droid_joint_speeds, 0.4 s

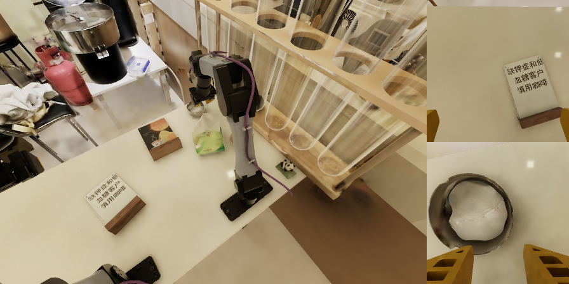R joints -14 121 96 -53 -2 -4, 442 -333 63, 22 -2 -98, -17 -99 -2, 37. L joints 12 78 98 -83 7 11, 281 271 300, 47 -2 -89, -1 -100 2, 93. Camera -123 4 705, 46 -33 -83, -58 -81 0

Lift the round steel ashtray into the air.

[0.00, 0.00, 0.00, 0.00, 0.00, 0.00, 0.61, 0.00, 0.00, 0.00, 0.00, 0.00, 0.00, 0.00]
